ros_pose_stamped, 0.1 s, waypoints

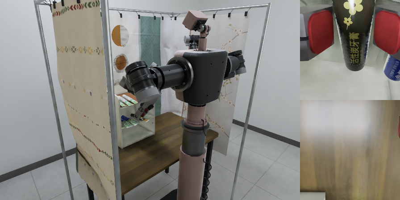R 338 -428 330, 0 -1 -100, -100 1 0, 105. L 452 81 190, 53 13 -84, -23 97 1, 25. Camera -596 848 805, 72 -60 -34, -64 -77 0
right_pose: {position: {x: 0.3377, y: -0.4276, z: 0.3304}, orientation: {x: 0.704, y: -0.710, z: 0.003, w: 0.001}}
right_gripper: {position: 0.1048}
left_pose: {position: {x: 0.4519, y: 0.0808, z: 0.1900}, orientation: {x: -0.110, y: 0.953, z: 0.037, w: 0.280}}
left_gripper: {position: 0.0248}

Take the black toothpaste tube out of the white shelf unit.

right_pose: {position: {x: 0.3375, y: -0.4277, z: 0.3299}, orientation: {x: 0.704, y: -0.710, z: 0.003, w: 0.001}}
right_gripper: {position: 0.1060}
left_pose: {position: {x: 0.4520, y: 0.0791, z: 0.1946}, orientation: {x: -0.108, y: 0.953, z: 0.031, w: 0.281}}
left_gripper: {position: 0.0241}
